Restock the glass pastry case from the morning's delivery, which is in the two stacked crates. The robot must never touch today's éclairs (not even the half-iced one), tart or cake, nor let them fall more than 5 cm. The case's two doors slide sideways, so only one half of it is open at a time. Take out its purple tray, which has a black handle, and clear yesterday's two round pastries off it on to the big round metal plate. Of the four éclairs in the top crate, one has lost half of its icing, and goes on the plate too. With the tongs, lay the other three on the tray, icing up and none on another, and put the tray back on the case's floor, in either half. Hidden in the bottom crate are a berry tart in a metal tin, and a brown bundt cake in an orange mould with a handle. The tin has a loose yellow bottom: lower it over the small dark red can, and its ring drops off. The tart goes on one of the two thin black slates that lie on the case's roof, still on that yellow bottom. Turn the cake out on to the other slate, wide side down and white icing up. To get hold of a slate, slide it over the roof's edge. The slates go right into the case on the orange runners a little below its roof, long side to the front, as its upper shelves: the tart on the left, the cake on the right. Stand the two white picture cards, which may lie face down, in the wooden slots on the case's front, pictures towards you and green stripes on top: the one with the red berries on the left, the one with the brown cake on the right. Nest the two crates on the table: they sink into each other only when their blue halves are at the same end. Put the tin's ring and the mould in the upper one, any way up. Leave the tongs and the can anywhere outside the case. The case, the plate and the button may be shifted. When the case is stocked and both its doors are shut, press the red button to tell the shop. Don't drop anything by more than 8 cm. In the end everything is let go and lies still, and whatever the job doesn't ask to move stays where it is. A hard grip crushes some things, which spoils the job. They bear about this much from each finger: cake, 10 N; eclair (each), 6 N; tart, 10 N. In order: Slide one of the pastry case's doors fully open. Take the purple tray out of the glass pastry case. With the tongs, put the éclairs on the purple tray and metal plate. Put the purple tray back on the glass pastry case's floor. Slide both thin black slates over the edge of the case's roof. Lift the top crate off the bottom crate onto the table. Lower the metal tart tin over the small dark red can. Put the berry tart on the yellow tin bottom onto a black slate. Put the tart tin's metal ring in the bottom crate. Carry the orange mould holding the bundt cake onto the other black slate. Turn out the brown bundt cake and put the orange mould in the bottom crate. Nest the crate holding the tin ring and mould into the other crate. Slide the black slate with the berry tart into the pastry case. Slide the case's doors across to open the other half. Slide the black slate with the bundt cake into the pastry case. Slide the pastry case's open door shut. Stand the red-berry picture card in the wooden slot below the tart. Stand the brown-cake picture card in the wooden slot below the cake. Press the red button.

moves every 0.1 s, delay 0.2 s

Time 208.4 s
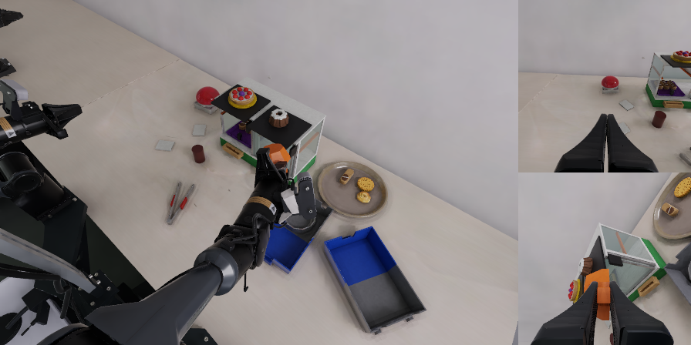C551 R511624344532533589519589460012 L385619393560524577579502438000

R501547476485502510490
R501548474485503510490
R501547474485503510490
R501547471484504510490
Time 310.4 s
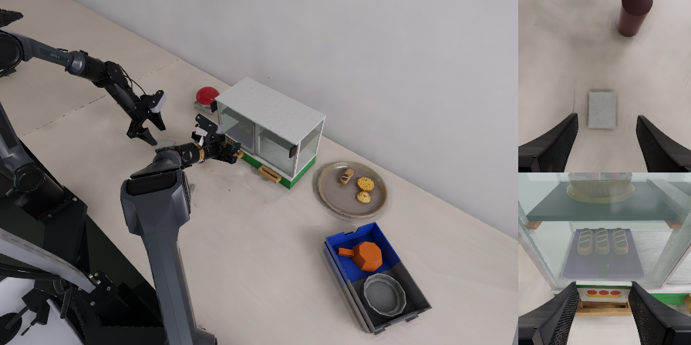C551 R476659405557544569577501436053 L417666416536593493483499402065

L500500503
L500500502
hold
hold
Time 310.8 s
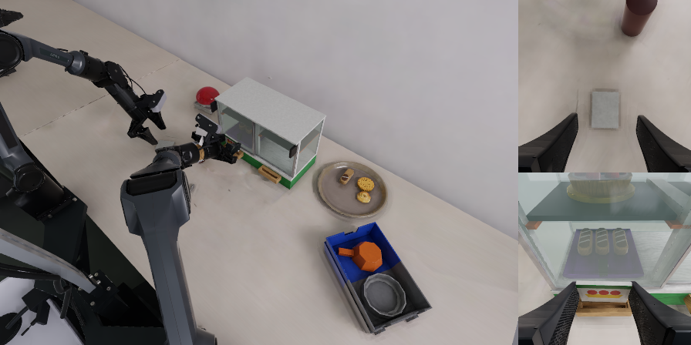C551 R476659405557544569577501436053 L417666417536593494483500401065

hold
R499502498499498500500
R498503496498496500500
R498504496498497500500
R499504497
R500504498
R501504497
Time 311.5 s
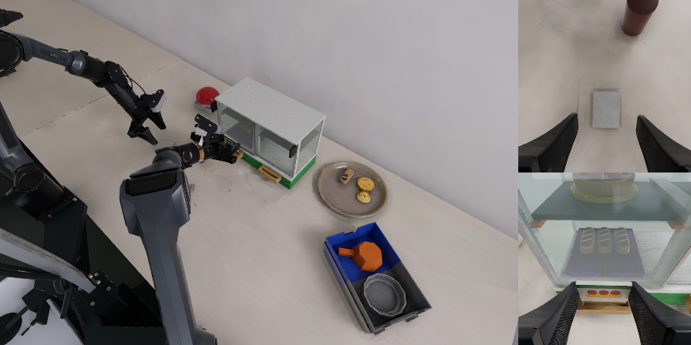C551 R476659405556544570578500438053 L417666417536593494483500401065

R501504497
R500504497
R500503498
hold
hold
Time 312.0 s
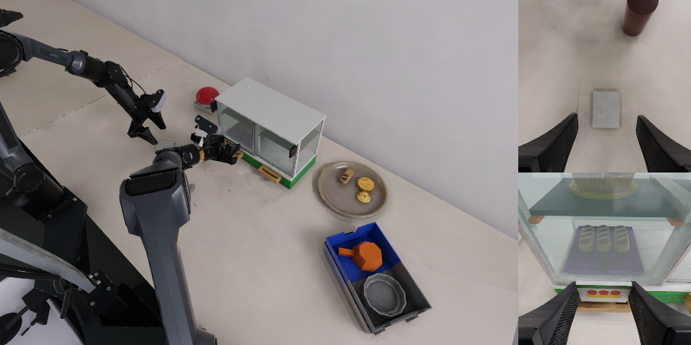C551 R476660404556545570578500438053 L417666417536593494483500401065

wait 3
R500501500
R499502500
R500502500
R500502500
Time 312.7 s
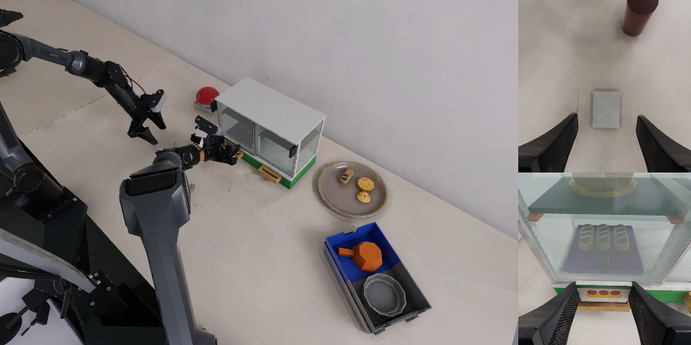C551 R476660404555545570578500438053 L417666417536593494483500401065

R500502500
R500502499
R500503499
R499504500
R500504500
R500505500
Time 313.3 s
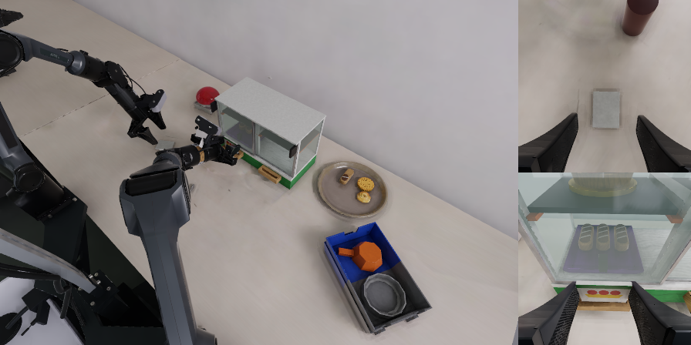C551 R476660404555545570578500438053 L417666417536593494483500401065

R500507500
R500509501
R501511501
R501511501
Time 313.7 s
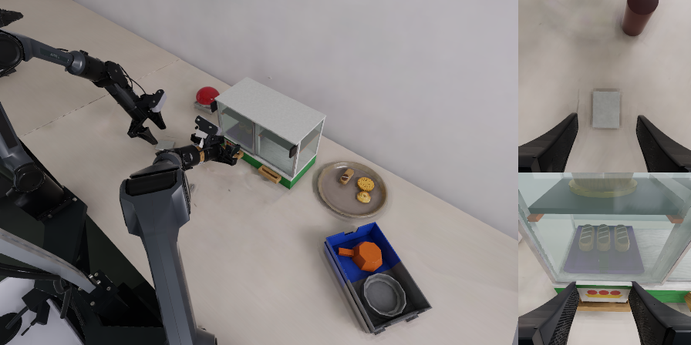C551 R476661404555545570579500438053 L417666417536593494483500401065

R501508501
R500507501
R500507500
R500507500
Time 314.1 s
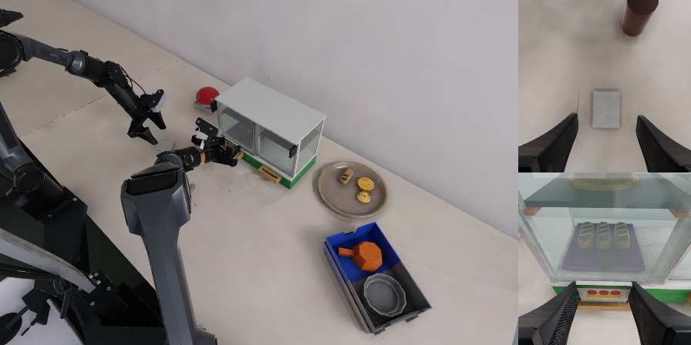C551 R476662404555544571579500438053 L417666417536593494483500401065

R500506501
R500505501
R499504501
hold
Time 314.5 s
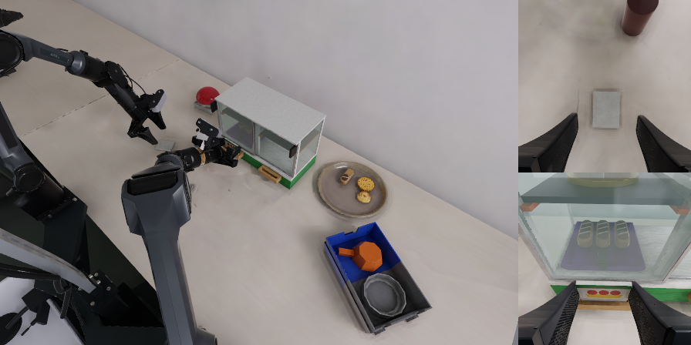C551 R476663404555545570579499438053 L417666417536593494483500401065

hold
hold
hold
L504509500
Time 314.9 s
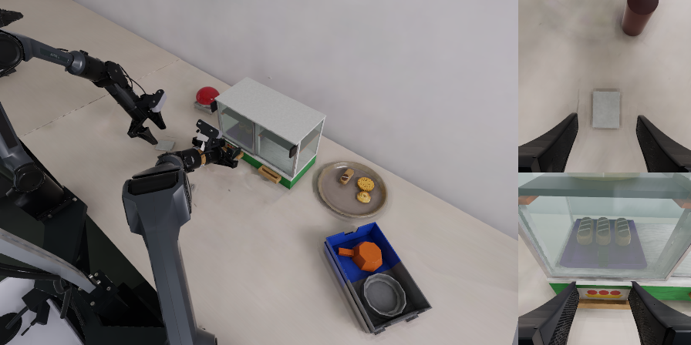C551 R476664404555545570579500438053 L417667417536593494483500401065

L508516500
L508515500
L508514499
L508513499
L507513498
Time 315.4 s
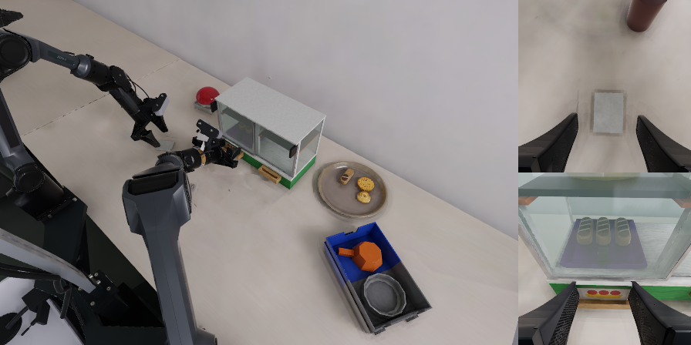C551 R476664404555545570578500438053 L418672418535593495484500401065

L505509498
L504508498
L503508497
L502509496
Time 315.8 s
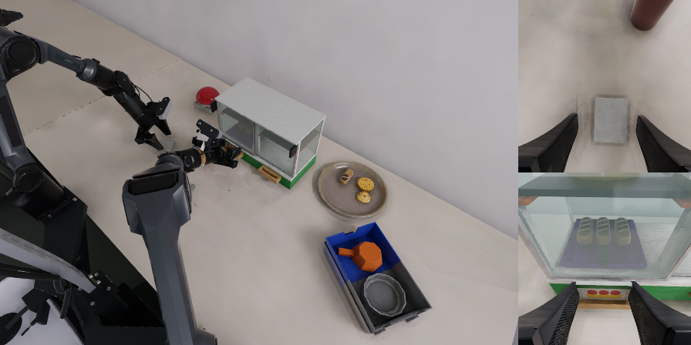C551 R476664404555545570578500438053 L419674418536593495484501401065

L502509496
L501510495
L501508494
L501506494
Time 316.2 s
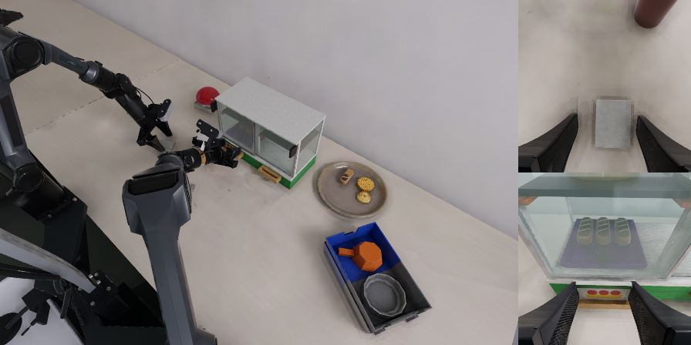C551 R476664404555545570578500438053 L420677419536593496484501401065

L501503494
L500502494
L500502494
L500502494
